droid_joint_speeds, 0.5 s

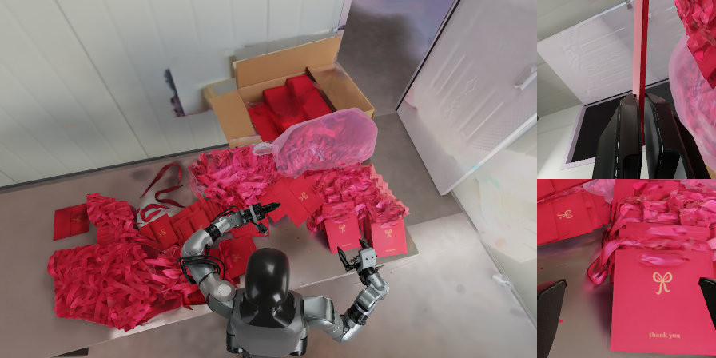R joints -4 -26 -57 -33 18 52 72, 241 -275 151, 87 41 -27, 41 -91 -5, 82. L joints -82 59 -80 11 35 -16 29, 365 -3 177, 44 -90 4, 37 15 -92, 3. Camera -105 12 1186, 50 3 -87, 9 -100 2

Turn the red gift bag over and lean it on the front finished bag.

[-0.24, -0.11, -0.18, 0.12, 0.47, 0.23, -0.01, 0.16, 0.05, -0.36, 0.16, 0.31, 0.05, 0.22, 0.53, 1.00]
